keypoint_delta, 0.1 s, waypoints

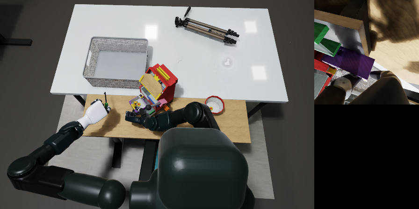R -141 1069 424, -22 61 77, -77 37 -51, 9, tips -32 67 212, -23 95 205, -28 67 143, -46 80 131, -69 90 130. L -283 993 401, 23 76 61, 79 -51 34, 17, tips 8 75 217, 2 113 213, 16 73 152, 34 84 140, 58 94 142. Camera 1137, -1 92 39, 100 1 0

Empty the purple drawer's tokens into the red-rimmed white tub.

R483498487498500498512494507t500500500 L499499501488509494515492505t500500500i500500500l500500500
